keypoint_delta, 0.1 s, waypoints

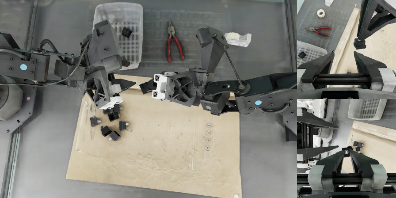R -8 560 173, -75 57 32, 65 74 20, 7. L -70 564 198, 65 73 19, 28 0 -96, 43. Camera 788, -4 97 24, 100 4 0

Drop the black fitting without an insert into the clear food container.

R503507500506507505497495503 L511512457520480507515479515
